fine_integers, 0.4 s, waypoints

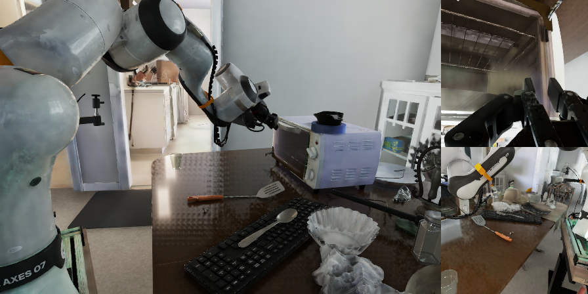R 826 380 173, 76 5 -65, -6 100 1, 23. Camera 93 -439 394, 49 83 -28, 86 -50 1
82555,37974,17301,-691,22759,425,2283

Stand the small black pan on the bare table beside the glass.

78132,31544,25585,-3743,23254,46,8294
